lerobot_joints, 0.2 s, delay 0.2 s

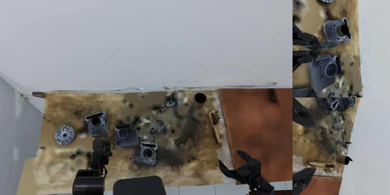R joints 33 -8 -58 -137 -5 39 74, 277 -439 238, 76 32 -57, 39 -92 1, 103. L joints 19 0 -8 -150 -11 80 -6, 381 189 132, 69 -4 -72, -9 -100 -2, 11. Camera 67 -27 1327, 45 -2 -89, -4 -100 0
{"right_j1.pos": 33.0, "right_j2.pos": -8.1, "right_j3.pos": -57.9, "right_j4.pos": -137.4, "right_j5.pos": -4.7, "right_j6.pos": 39.1, "right_j7.pos": 73.6, "right_grip.pos": 100, "left_j1.pos": 18.9, "left_j2.pos": -0.3, "left_j3.pos": -8.0, "left_j4.pos": -149.6, "left_j5.pos": -11.3, "left_j6.pos": 80.0, "left_j7.pos": -5.7, "left_grip.pos": 11}

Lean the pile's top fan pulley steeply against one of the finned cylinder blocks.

{"right_j1.pos": 33.0, "right_j2.pos": -8.1, "right_j3.pos": -57.9, "right_j4.pos": -137.4, "right_j5.pos": -4.7, "right_j6.pos": 39.1, "right_j7.pos": 73.6, "right_grip.pos": 100, "left_j1.pos": 19.5, "left_j2.pos": -0.4, "left_j3.pos": -7.4, "left_j4.pos": -147.9, "left_j5.pos": -4.0, "left_j6.pos": 78.1, "left_j7.pos": 0.4, "left_grip.pos": 0}
